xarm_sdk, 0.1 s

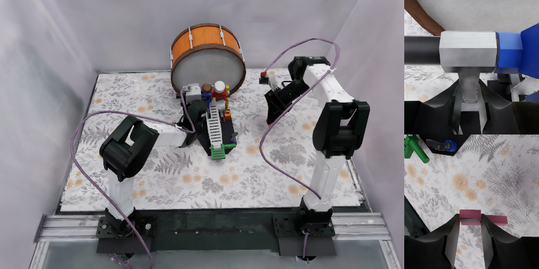R 372 -225 128, -5 59 -81, 72 -54 -44, 27. L 466 80 89, 95 10 -29, 10 -99 0, 19. Camera -126 23 853, 51 2 -86, 0 -100 -2
right.set_servo_cartesian([372.5, -225.1, 128.1, -151.6, -23.0, 40.9])
right.set_gripper_position(256)
left.set_servo_cartesian([466.4, 79.6, 88.6, 179.8, -73.1, 6.1])
left.set_gripper_position(179)

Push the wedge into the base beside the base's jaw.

right.set_servo_cartesian([395.3, -192.9, 120.4, -150.3, -38.7, 50.9])
right.set_gripper_position(0)
left.set_servo_cartesian([480.7, 97.7, 89.1, 182.5, -75.3, 7.5])
left.set_gripper_position(0)
